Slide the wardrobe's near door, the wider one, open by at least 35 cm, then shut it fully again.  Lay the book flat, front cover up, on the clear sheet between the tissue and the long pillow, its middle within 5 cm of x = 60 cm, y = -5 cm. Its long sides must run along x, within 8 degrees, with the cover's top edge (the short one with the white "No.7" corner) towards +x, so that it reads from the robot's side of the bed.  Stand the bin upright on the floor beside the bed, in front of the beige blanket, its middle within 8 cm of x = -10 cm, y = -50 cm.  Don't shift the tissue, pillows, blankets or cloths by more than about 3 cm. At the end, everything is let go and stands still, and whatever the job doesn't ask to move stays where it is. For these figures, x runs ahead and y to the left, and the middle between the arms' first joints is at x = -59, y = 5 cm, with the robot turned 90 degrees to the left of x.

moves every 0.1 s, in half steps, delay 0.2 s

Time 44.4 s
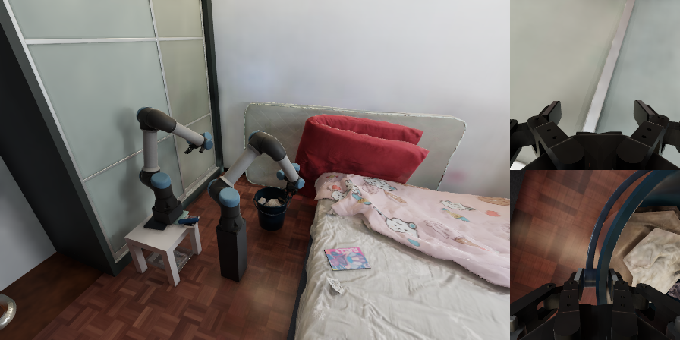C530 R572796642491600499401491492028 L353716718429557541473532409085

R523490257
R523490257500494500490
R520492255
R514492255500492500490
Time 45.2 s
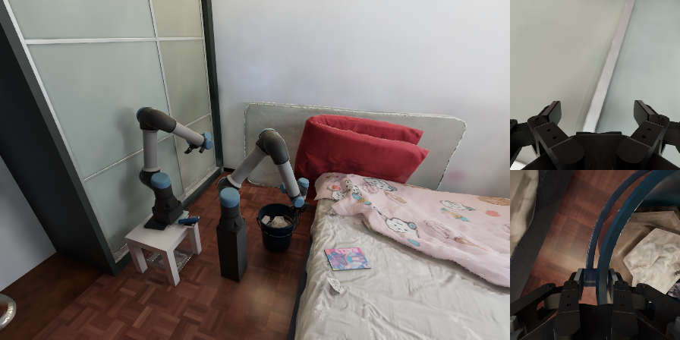C530 R577794584491600499401491487028 L353716718429557541473532409085

R456496260500484500490
R440496263500482500490
R428496266500480500490
R413498272500476500490
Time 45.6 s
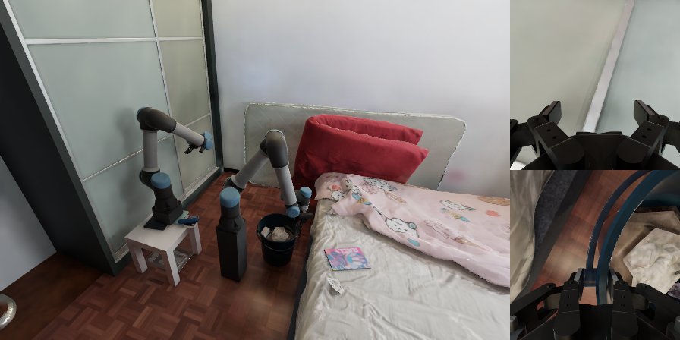C530 R574793554491600499402491481028 L353716718429557541473532409085

R402498276500474500490
R392500278500474500490
R389500281500474500490
R383500283500472500490
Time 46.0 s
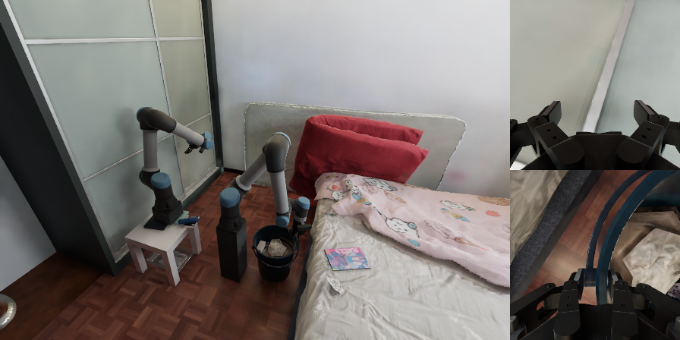C530 R564793527492600498405491471028 L353716718429557541473532409085

R381500285498472500490
R377502286498472500490
R376504288498472500490
R372506289500472500490
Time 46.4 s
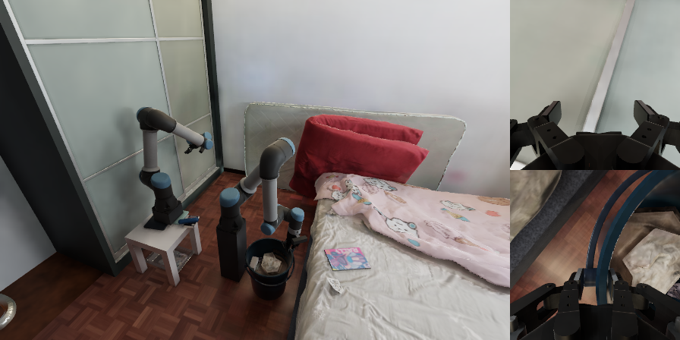C530 R550793500492600497408492461028 L353716718429557541473532409085

R369508292500472500490
R365510295500474502490
R363512295500474502490
R360514298500474502490
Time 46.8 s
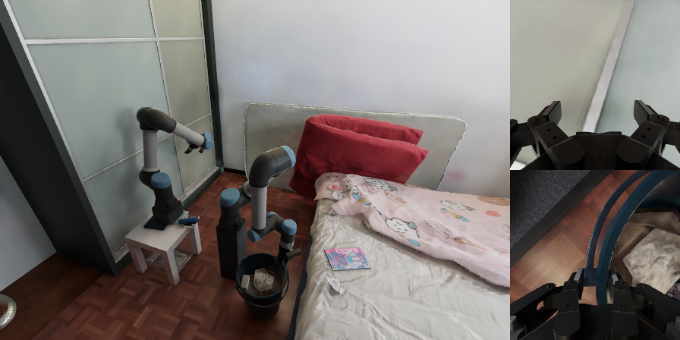C530 R536793474493600496414492450028 L353716718429557541473532409085

R358516299500472502490
R358516299500472500490
R356516299500472500490
R356516299500472500490
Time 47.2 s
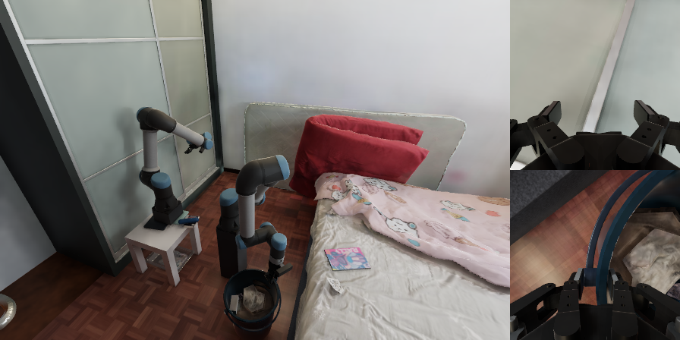C530 R520795450493600495420492441028 L353716718429557541473532409085

R356518299500474500490
R361522304500474502490
R364526307500474502490
R392542348500480502490
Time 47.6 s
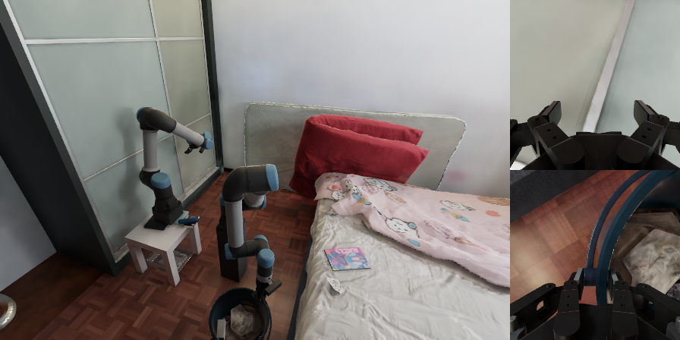C530 R503796426494600494427492432028 L353716718429557541473532409085

R419556389500486500490
R450562431500492500490
R471562463
R486552483
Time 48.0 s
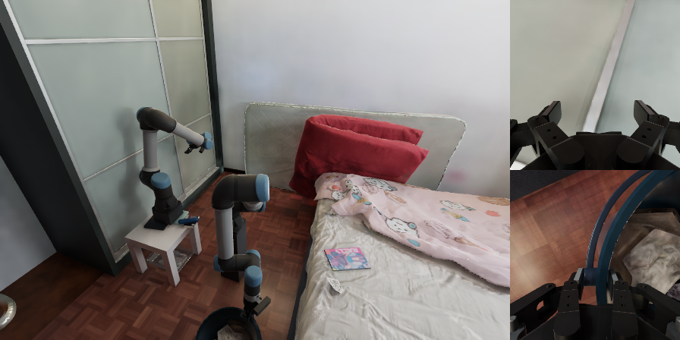C530 R491801408494600493432491427028 L353716718429557541473532409085

R494542491
R497528497
R498520498
R498512500
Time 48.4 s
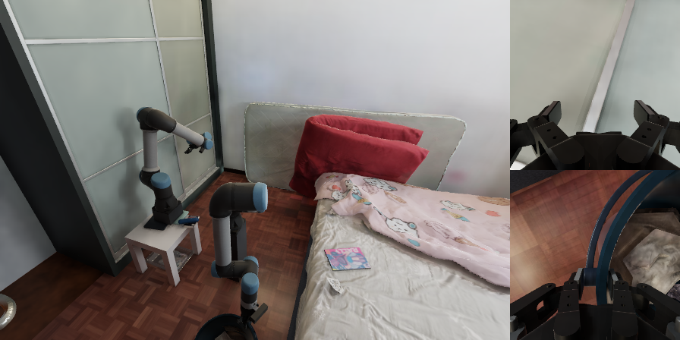C530 R489806406494600493433491426028 L353716718429557541473532409085

R498510502
R500508502
R500508502
R500508502
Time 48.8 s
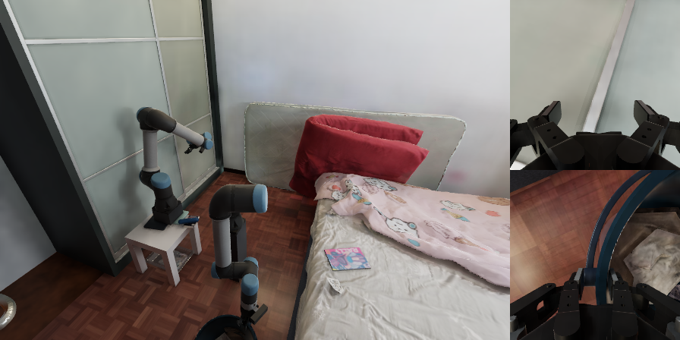C530 R489807405494600493433491426028 L353716718429557541473532409085

R500506502
R500506502502500500525
R500506502502500500525
R498506502502500500525
R498506502502500500525
R498506502502500500518
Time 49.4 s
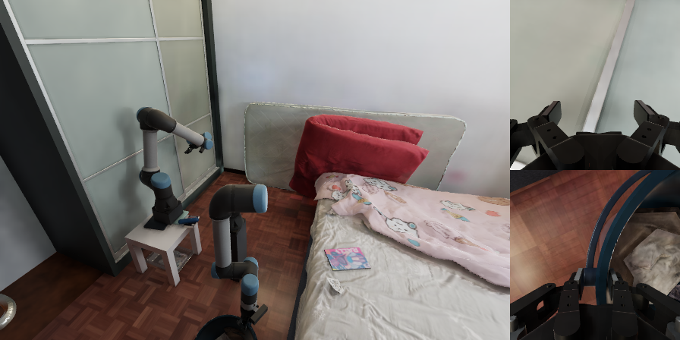C530 R489807405494600493433491426035 L353716718429557541473532409085

R501506504
R501506504
R501506504
R500504502
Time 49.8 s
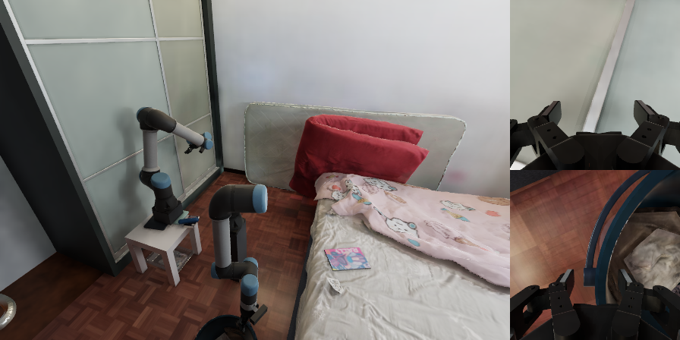C530 R489808405495600494433492426053 L353716718429557541473532409085

hold
hold
hold
hold
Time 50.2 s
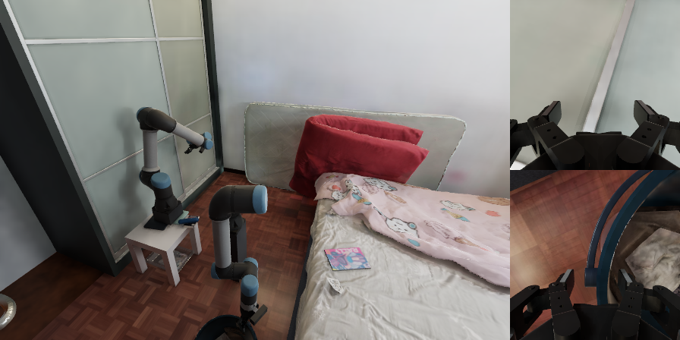C530 R489808406495600494433492426053 L353716718429557541473532409085

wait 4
R500482500
R500466500
R502428502
R507394503
R523354511498500500510
R540324522498500500510
R556302530498500500518
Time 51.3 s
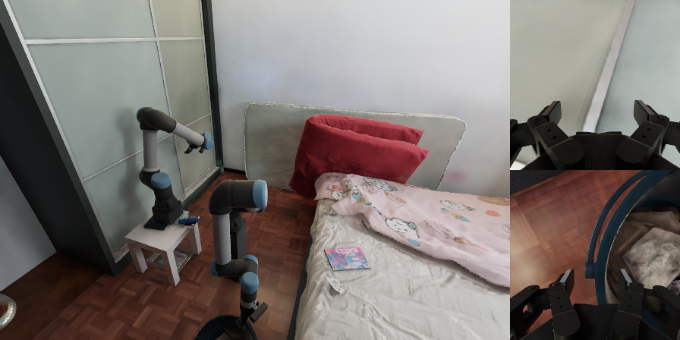C530 R489799406495600494433492426053 L353716718429557541473532409085

R568290538500500500518
R585290550500500500516
R598294560500502500516
R620316577500506500513
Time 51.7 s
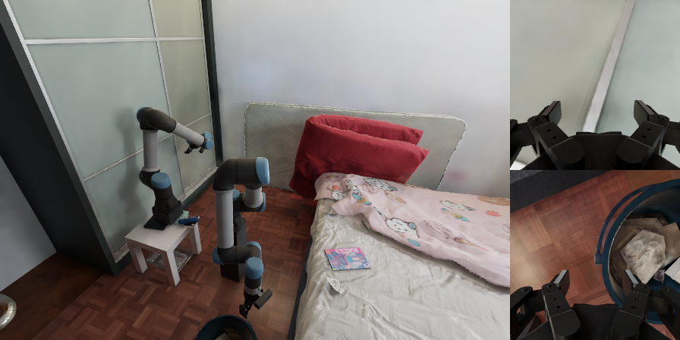C530 R496776409495600494433492426070 L353716718429557541473532409085

R638336592500510500512
R660372607502514498507
R673402619502518498506
R685436626502520498500
